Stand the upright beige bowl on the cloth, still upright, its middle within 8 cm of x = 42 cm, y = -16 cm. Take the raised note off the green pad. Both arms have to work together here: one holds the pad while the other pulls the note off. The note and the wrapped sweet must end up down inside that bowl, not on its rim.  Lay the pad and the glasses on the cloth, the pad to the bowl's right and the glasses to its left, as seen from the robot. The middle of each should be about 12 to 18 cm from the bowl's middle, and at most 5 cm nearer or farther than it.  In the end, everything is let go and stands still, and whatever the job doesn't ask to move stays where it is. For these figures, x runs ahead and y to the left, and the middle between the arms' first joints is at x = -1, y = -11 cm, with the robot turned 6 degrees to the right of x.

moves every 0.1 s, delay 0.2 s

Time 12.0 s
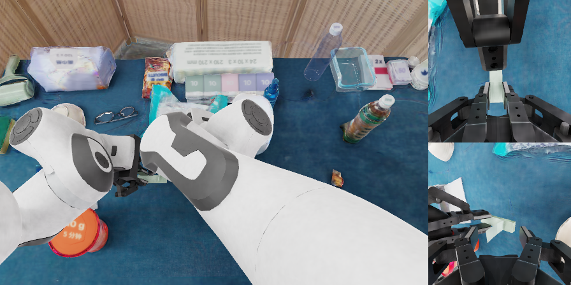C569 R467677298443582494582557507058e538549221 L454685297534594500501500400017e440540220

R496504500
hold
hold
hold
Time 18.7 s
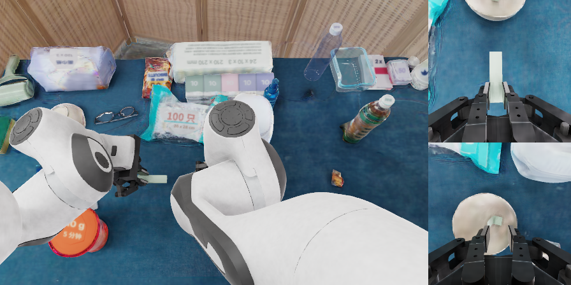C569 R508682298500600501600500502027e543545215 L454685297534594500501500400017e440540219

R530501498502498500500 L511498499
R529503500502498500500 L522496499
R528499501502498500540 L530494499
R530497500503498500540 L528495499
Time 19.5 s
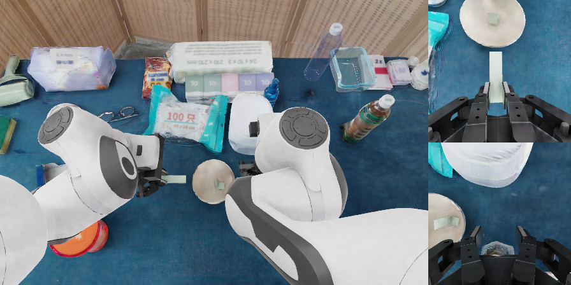C569 R534680299499600508600500509061e553541210 L471682296534594500500500400017e443539218

R528501499503498501505 L527500500
R528502498 L527501500
R527502498502498500500 L528501500
R527503499502498500500 L528500501
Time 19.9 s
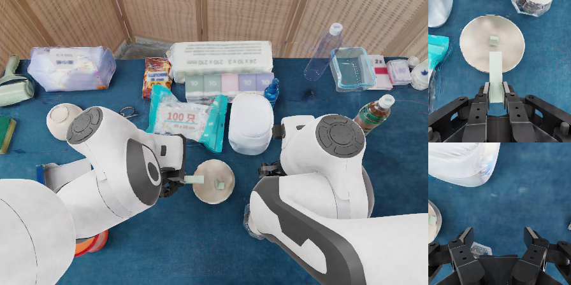C569 R545681299498599511599501510070e556541209 L481682296534594500500500400017e445540218

R528504498502498500500 L528501501
R528504499502498501500 L528501501
R528505499 L528501500
R527507498502499500500 L528501500
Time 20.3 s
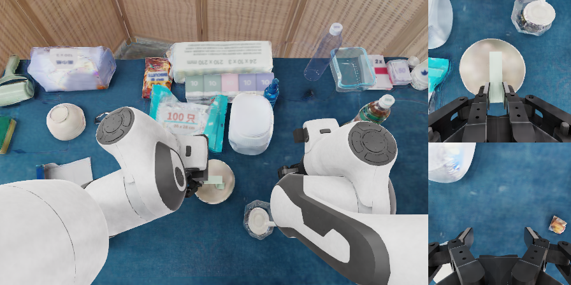C569 R557682299498599514599501513071e558541210 L493682296534594500500500400017e449541220

R527506499502498500500 L528501500
R527506499 L528501501
R528507499502499500500 L528500501
R527507500502498500500 L527501500
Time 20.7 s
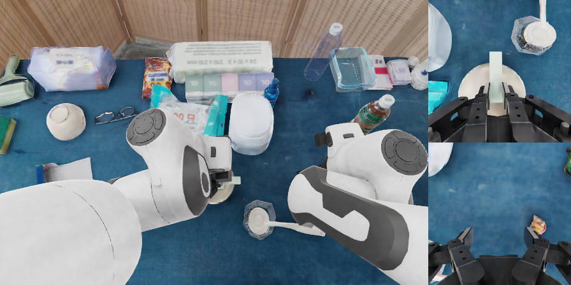C569 R569685299497599516599501515071e560541212 L505682296534594500500500400017e453542222

R525508499502498500500 L527501500
R526506500 L527501500
R527506500502499500500 L528502501
R526507499502498500500 L527504501
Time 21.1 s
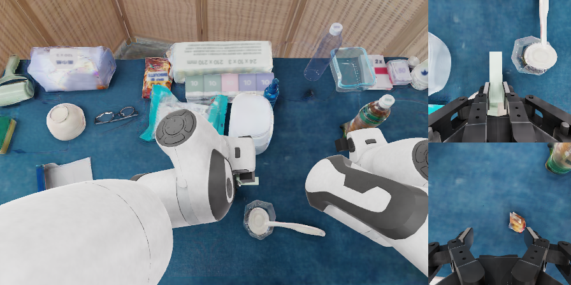C569 R582688299497598519599500517071e562543216 L518682296534594500500500400017e457544225

R515505500 L526510501
R503501501 L524514501
R495499502 L520520501
R497499500 L517522501
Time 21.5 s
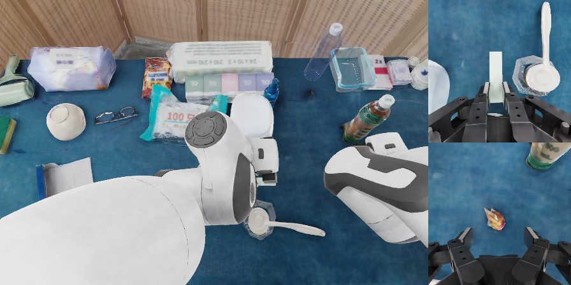C569 R588689299497598520598499518071e564544218 L527685296534594500500500400017e462547228

L513522501
L510519501
L507516501
L504508501
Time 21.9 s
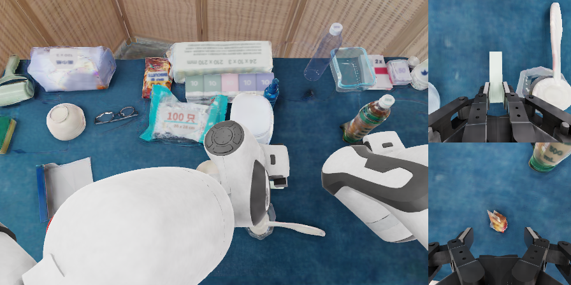C569 R587689299497598520598499518071e563544218 L532694296534594500501500400017e467552234

L502507501
L501507501
L501510501
L502509501
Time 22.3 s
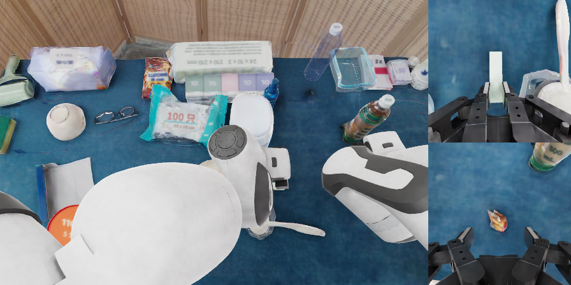C569 R587689299497598520598499518071e564544218 L533697296534594500501500400017e469554237

L502507501
L501507501
L501508501
L502505501500499499520
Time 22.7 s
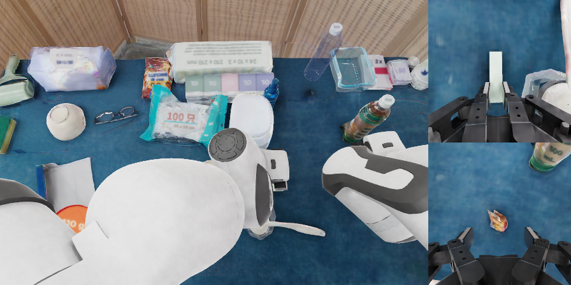C569 R587689299497598520598500518071e564544218 L533701296534594500501500400017e470556239

L502502500500499499520
L501500500500500500520
L500501500500500500511
hold
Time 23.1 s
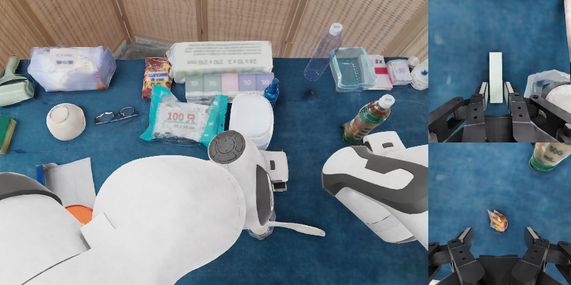C569 R587689299497598520598500518071e564544218 L534702296534594501501500400035e470557240

hold
hold
hold
R500510502 L500485501
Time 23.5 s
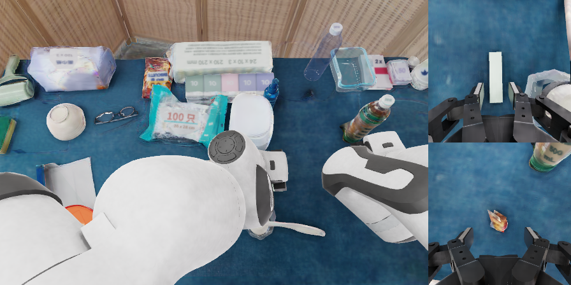C569 R587689299497598520598500518071e564545220 L533702296534594501501500400036e469556239

R500519504 L498470501
R501517504 L498474499
R501513505 L490478497
R499510504 L485480498
R500515504 L483467500
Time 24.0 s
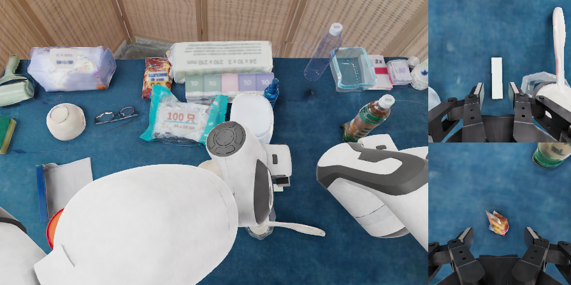C569 R586695300496598520598500518071e564548226 L532692296535594501501500400036e464550232

R501522505 L480471498
R500523507 L474487498
R501514504500500500460 L470499498
R501505502500500500460 L470498499
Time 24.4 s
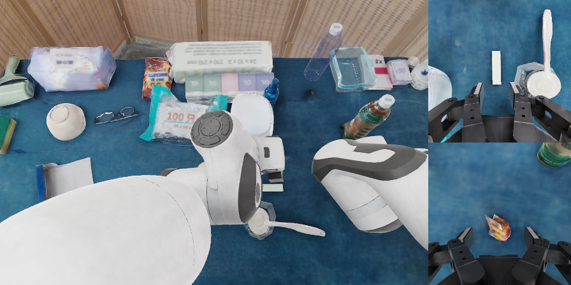C569 R586703301496598520598500518069e565551230 L523683296534594501502500400036e459545226

R501497501501500500460 L484497498
R500499500500500500460 L485499498
R500501499500500500460 L486499499
R500501500500500500461 L480499499
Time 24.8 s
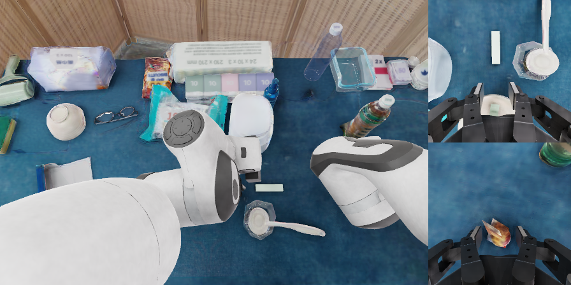C569 R586703302496598520598500518035e566552232 L515682296534594501501500400036e456543224

R500501500500500500469 L488498499
R500501500500500500469 L493499499
R500501500500500500469 L493500499
L490500499
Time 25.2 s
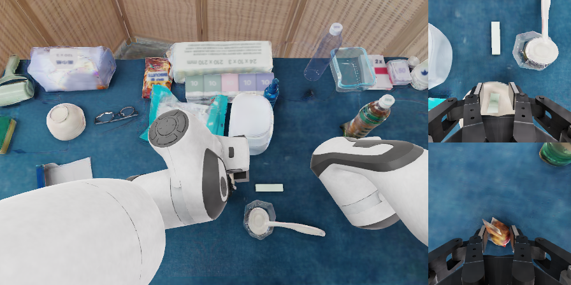C569 R586703302496598520598500518031e566552232 L510682296534594501501500400036e454543223

L491498499
L493498498
L493499499
L492500499
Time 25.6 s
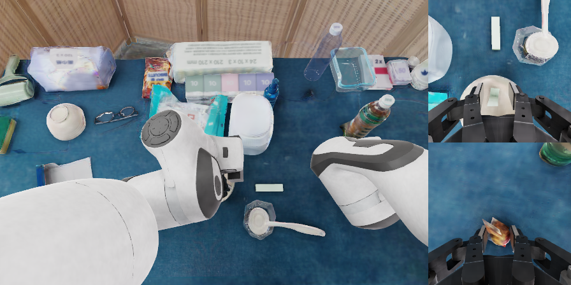C569 R586703302496598520598500518031e566552232 L507682296534594501501500400036e453542223

L495499499
L498498498
L500498498
L500499499
